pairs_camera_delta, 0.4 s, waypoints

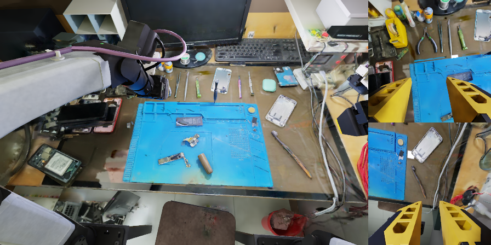R 384 7 403, 1 27 96, 99 -12 2, 27. L -101 -101 545, 9 1 100, 99 12 -9, 59. Camera 552, -4 -49 -87

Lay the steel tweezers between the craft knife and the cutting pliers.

done
